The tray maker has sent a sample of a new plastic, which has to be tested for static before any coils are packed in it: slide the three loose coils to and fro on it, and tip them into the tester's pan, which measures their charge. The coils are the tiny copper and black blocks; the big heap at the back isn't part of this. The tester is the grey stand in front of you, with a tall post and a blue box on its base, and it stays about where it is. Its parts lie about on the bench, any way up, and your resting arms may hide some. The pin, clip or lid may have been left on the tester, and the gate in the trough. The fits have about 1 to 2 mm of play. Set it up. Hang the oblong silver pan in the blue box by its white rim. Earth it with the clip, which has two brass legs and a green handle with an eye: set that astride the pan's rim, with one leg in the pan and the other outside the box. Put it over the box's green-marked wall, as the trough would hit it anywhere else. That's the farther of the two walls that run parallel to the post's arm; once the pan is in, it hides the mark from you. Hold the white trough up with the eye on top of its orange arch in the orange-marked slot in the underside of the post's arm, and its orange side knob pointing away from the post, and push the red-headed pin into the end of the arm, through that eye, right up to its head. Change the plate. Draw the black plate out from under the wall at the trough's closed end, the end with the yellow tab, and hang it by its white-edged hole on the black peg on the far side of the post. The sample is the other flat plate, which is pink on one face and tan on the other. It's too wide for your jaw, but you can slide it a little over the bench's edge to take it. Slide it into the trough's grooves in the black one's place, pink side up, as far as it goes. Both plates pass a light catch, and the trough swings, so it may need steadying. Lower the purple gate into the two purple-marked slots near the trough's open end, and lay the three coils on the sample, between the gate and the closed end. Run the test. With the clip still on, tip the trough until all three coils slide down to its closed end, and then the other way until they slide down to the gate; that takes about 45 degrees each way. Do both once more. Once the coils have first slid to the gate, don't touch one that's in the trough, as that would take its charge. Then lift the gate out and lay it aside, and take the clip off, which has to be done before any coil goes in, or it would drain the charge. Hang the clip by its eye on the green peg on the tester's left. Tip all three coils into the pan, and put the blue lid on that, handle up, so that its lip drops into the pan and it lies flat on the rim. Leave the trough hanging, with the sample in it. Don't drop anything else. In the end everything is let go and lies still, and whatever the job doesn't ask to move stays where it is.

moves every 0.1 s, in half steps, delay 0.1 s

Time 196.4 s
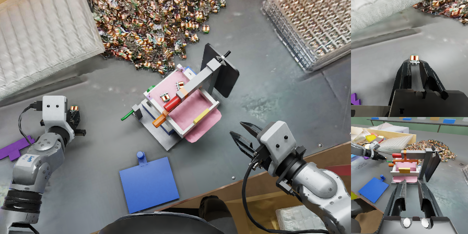C574 R526639280436541565571499571022e575621209 L428678300499567574600502499018e426636224

L523426502512512500490
L546400501525524498490
L562376503535534499490
L568368506540536496490
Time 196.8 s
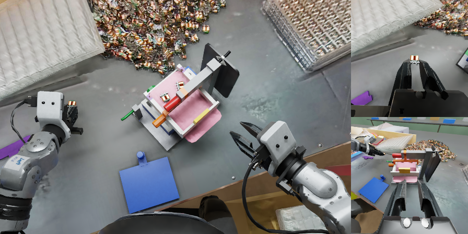C574 R526639280436541565571499571022e575621209 L432666300505562578600503491018e423633222

L575368509540540496490
L581374507538542497490
L596408505528552499490
L609438504520560501490
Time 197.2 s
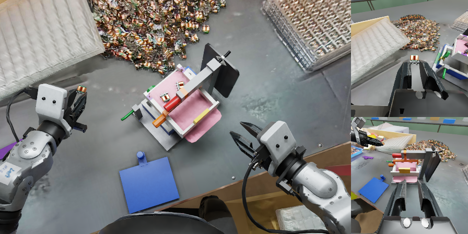C574 R526639280436541565571499571022e575621209 L445646302526543586595506468018e421629221

L615474502509564506490e504494554
L613498499500564512490e512496566
L603512498487560520490
L595522496478556528490
